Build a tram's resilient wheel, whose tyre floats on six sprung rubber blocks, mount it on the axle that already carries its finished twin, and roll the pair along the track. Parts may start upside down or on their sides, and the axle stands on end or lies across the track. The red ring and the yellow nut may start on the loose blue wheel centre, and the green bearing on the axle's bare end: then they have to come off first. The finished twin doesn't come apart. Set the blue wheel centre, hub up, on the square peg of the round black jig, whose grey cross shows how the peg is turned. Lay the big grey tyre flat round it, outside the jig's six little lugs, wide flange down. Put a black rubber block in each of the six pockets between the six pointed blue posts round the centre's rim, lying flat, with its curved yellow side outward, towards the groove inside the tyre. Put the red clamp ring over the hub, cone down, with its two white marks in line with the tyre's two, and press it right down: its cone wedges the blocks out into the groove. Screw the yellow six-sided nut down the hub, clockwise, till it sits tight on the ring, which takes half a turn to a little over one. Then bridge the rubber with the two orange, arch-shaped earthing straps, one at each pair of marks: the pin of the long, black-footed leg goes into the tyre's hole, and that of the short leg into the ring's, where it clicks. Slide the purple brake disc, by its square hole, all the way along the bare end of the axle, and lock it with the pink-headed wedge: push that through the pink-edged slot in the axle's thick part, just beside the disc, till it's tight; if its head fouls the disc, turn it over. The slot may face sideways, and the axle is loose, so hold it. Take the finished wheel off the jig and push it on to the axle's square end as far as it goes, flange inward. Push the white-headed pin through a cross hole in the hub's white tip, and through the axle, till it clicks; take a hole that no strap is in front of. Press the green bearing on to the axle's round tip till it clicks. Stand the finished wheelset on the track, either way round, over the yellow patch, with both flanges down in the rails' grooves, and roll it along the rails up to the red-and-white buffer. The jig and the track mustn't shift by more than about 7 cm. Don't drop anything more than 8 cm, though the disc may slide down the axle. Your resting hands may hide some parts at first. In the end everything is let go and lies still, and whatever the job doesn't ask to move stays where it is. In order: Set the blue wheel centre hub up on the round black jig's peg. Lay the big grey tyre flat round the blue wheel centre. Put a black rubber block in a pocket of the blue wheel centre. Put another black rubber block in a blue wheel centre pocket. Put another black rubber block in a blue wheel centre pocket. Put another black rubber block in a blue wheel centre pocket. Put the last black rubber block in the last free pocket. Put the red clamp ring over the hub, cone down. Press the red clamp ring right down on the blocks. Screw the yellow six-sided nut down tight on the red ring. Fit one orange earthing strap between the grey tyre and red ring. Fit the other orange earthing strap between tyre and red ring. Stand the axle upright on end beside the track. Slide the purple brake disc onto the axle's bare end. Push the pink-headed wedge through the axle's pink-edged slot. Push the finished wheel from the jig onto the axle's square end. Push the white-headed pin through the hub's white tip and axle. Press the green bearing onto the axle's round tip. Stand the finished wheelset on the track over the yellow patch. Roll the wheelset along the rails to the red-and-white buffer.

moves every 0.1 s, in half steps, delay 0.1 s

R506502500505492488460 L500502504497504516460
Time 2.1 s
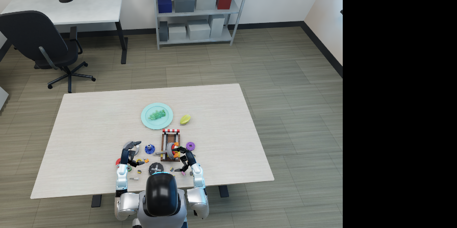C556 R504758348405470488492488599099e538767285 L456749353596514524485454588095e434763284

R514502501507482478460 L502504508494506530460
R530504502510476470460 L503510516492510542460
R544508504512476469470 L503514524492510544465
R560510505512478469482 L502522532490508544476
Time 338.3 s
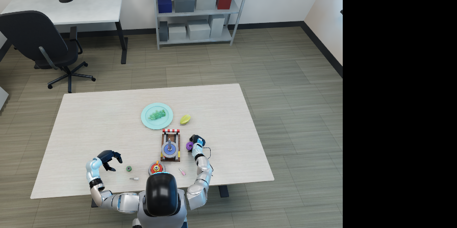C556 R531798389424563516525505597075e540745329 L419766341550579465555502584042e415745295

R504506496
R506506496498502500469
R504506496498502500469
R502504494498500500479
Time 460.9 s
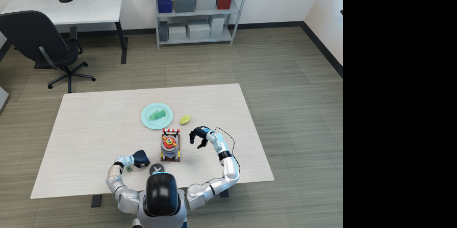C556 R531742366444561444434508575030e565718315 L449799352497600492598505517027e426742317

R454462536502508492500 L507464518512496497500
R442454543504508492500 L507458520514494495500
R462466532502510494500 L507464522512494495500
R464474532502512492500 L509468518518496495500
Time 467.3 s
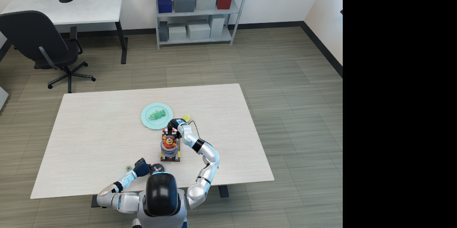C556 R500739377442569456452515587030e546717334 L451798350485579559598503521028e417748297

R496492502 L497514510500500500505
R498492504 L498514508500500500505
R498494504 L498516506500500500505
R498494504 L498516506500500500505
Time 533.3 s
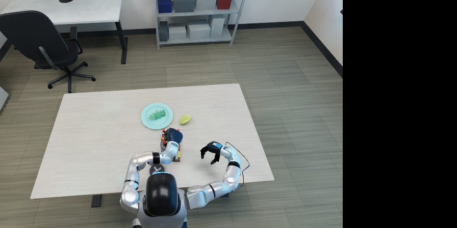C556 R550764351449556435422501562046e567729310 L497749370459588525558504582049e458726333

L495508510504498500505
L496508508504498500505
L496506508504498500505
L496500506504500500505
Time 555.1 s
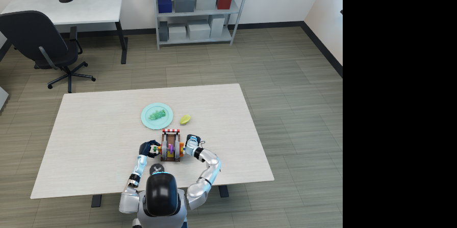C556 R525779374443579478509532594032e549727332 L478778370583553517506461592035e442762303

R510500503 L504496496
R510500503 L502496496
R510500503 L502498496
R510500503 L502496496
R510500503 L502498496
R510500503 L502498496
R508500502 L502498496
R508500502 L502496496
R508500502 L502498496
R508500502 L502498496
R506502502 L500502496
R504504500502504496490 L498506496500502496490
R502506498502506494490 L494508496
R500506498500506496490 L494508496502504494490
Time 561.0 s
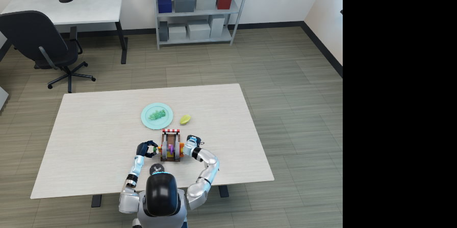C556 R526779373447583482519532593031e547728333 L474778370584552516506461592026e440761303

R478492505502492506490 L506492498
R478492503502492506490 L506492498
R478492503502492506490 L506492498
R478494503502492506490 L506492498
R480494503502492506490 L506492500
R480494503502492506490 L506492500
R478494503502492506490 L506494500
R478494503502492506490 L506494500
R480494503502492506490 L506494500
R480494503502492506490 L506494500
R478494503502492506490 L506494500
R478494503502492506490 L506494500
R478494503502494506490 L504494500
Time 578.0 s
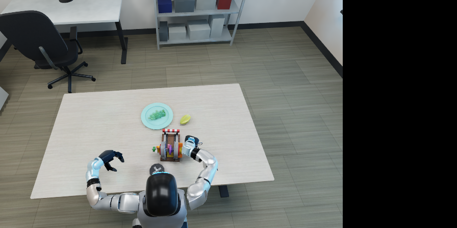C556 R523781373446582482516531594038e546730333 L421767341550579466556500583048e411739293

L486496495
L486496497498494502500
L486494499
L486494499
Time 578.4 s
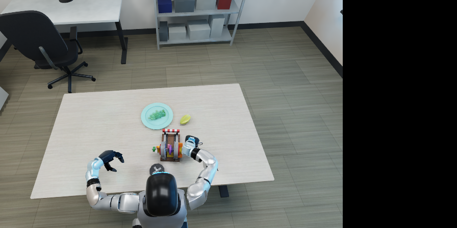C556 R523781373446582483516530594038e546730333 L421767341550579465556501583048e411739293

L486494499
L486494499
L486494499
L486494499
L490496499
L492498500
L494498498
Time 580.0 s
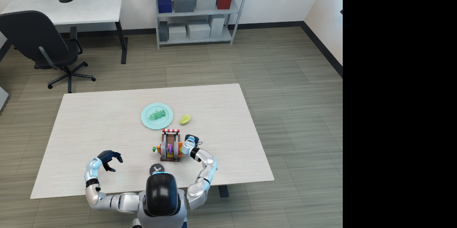C556 R523782376446583484515528595039e545730333 L419766341550579466554502584048e410738293

R500500530508500500500
R500498530508500500500
R500498530508500498500
R502498530508500498500
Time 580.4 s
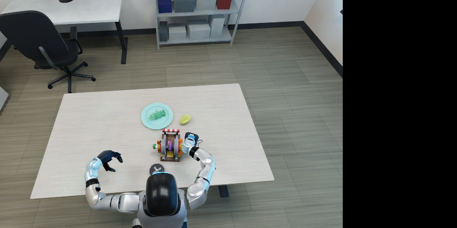C556 R523782381446583488515524596039e543731334 L419766341550579466554502584048e410738293

R502498530508500498500
R502498530508500500500
R502496530510500501500
R502496530510500499500
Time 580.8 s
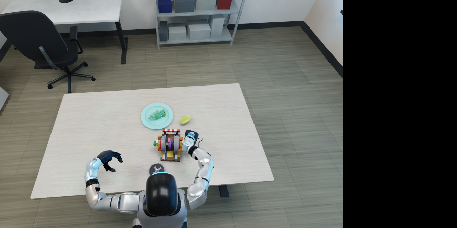C556 R523782385446584491515520597039e540732335 L419766341550579466554502584048e410738293

R500496530508500498500
R503498528506500498500
R505498524
R505498522504500498500
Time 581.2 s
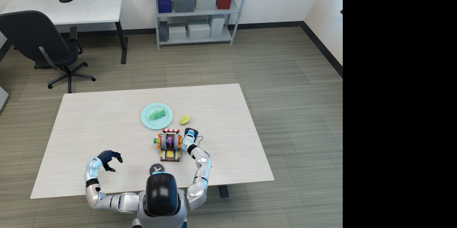C556 R523782390446584495515516598039e537732336 L419766341550579466554502584048e410738293

R503496520
R503496518
R503496516
R505496516
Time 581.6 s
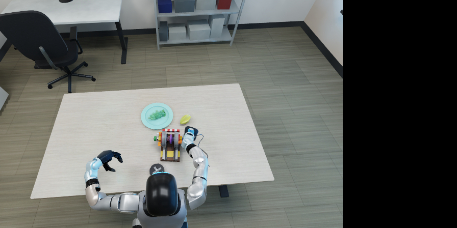C556 R523782392446584495515515598039e533733336 L419766341550579466554502584048e410738293

R505496516
R503496512
R506496508
R502496506
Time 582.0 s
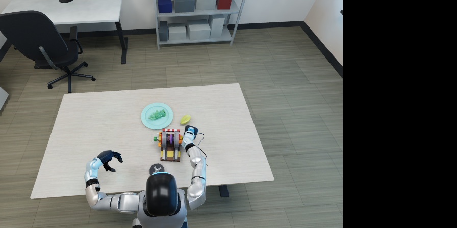C556 R523782394445584495515516598039e530734337 L419766341550579466554502584048e410738293

R502494506
R502494504
R502494504
R502494504
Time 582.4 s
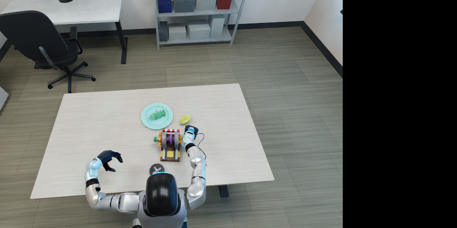C556 R523782394445584495515516598039e530734337 L419766341550579466554502584048e410738293

R504496504
R502496504
R502496504
R502494504
R502496504
R502496504
R504496502504500498511
R506496498504500498511
R506496496502500498515
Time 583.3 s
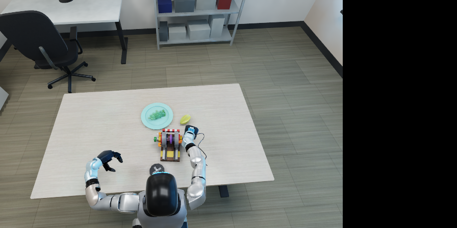C556 R524782395446584496515514598042e531733337 L419766341550579466554502584048e410738293

R508500496500500500513
R522494497500500502510
R536486498500502502508
R540482498498500502506
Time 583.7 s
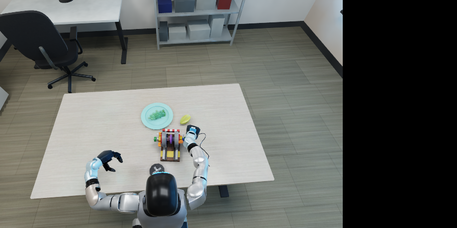C556 R528780394447585497516513598050e535732336 L419766341550579466554502584048e410738293

R536480498498498502506
R538478500500494504505
R538476498500490504505
R537476488500478508500
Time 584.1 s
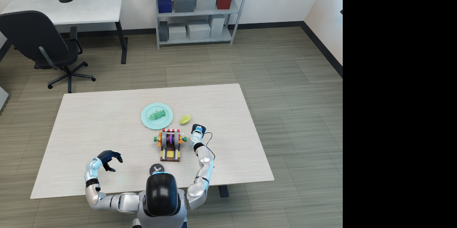C556 R536777394445584496515514598051e542730335 L419766341550579466554502584048e410738293

R533476480499466514500
R526478463499458518500
R521482447497456520500
R511480435497456520500
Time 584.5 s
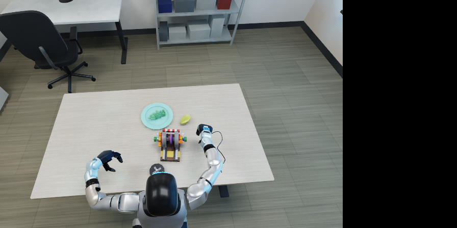C556 R544773389441580486497515599052e552726329 L419766341550579466554502584048e410738293

R506478428499456522500
R496484452499468516500
R492484452501470518500
R499482442501470518500
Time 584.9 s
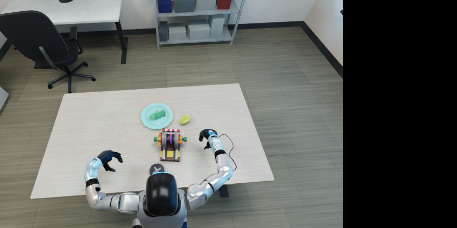C556 R548770378440575472474516595052e562723321 L419766341550579466554502584048e410738293

R503484450499476516500
R495482448501472518500
R499480442501470520500
R501482450501476518500
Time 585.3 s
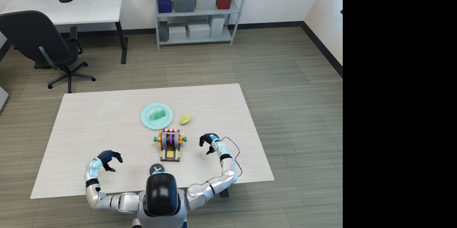C556 R549768368441570460458515589052e566721315 L419766341550579466554502584048e410738293

R496482458501476518500
R496484460501478518500
R502482460501480518500
R501484476501488514500
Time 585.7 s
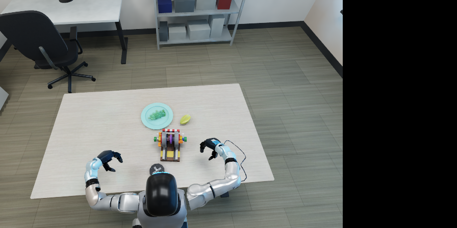C556 R550767359443565450442512581052e568720311 L419766341550579466554502584048e410738293

R501486482501488512500
R501488484501488512500
R503490482501488514500
R501490486501490514500
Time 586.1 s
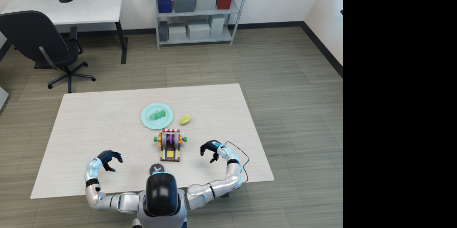C556 R550765354446562444434510574052e568720310 L419766341550579466554502584048e410738293

R501490488501492512500
R500492496501496510500
R500492494501490512500
R500492492501482516500
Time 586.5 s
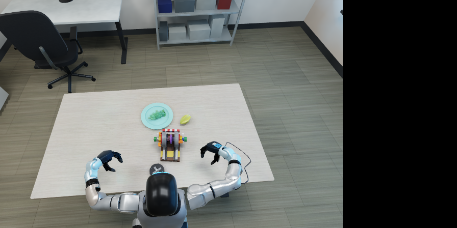C556 R550765352448560439428508569052e568721310 L419766341550579466554502584048e410738293

R500490494501482516500
R502490500503492512500
R504490504506500508500
R502492504504504506500
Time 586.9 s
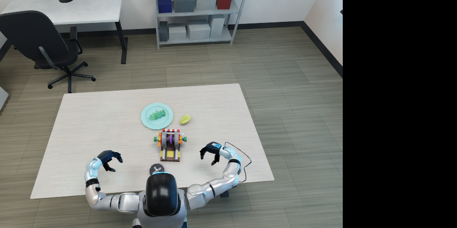C556 R550765350452556433421504561052e567724313 L419766341550579466554502584048e410738293

R500494506504504506500
R500494506502506506500
R500494506502506506500
R498494506502506506500
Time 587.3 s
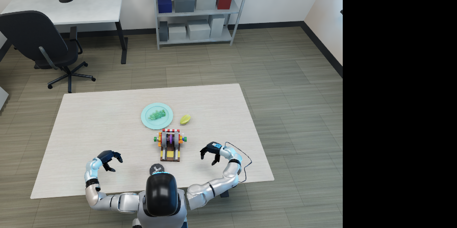C556 R550764350452556433420504560052e567724313 L419766341550579466554502584048e410738293

R500496506502506504500
R500496506502504504500
R500496506504504504500
R500494506504504504500
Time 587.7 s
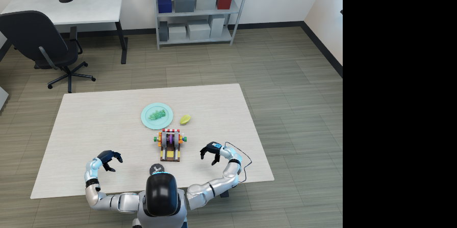C556 R550764350452556433420504560052e567724313 L419766341550579466554502584048e410738293

R500494504504504504500
R500496504502504504500
R500494504502504504500
R500494506502506504500
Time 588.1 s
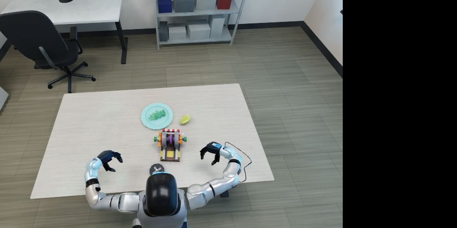C556 R550764350452556433420504560052e567724313 L419766341550579466554502584048e410738293

R500494506502506504500
R502494506504506504500
R502494506504504504500
R502494506504504504500
R502494504502504504500
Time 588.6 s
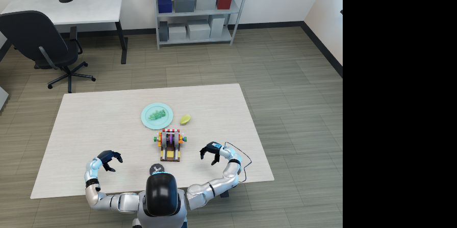C556 R550764350452556433420504560052e567724313 L419766341550579466554502584048e410738293

R500494504502504504500
R500494506504506506500
R498494506504506506500
R500494506504506506500
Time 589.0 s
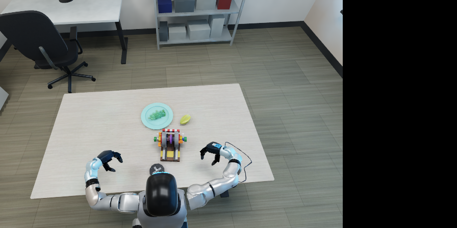C556 R550764350452556433420504560052e567724313 L419766341550579466554502584048e410738293

R500494506502504504500
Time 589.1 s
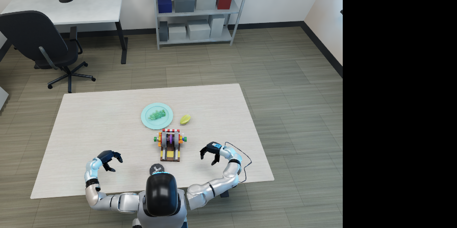C556 R550764350452556433420503560052e567724313 L419766341550579466554502584048e410738293

done
